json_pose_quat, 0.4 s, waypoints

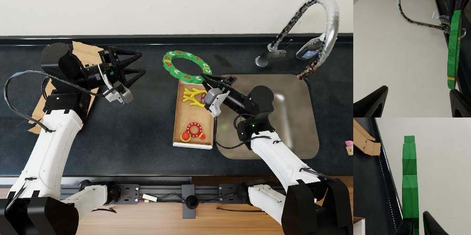R 366 -80 232, 62 78 -5, 45 -31 84, 11. L 372 108 319, 38 -92 -10, -14 5 -99, 65. Camera 90 1 780, 26 1 -96, 0 -100 -1
{"right": {"position": [0.366, -0.080, 0.232], "rotation": [0.034, 0.421, 0.588, 0.690], "gripper": 0.011}, "left": {"position": [0.372, 0.108, 0.319], "rotation": [0.094, -0.188, 0.718, -0.663], "gripper": 0.065}}

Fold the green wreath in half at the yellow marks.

{"right": {"position": [0.332, -0.068, 0.253], "rotation": [0.080, 0.235, 0.675, 0.694], "gripper": 0.000}, "left": {"position": [0.371, 0.108, 0.319], "rotation": [0.092, -0.186, 0.719, -0.664], "gripper": 0.066}}
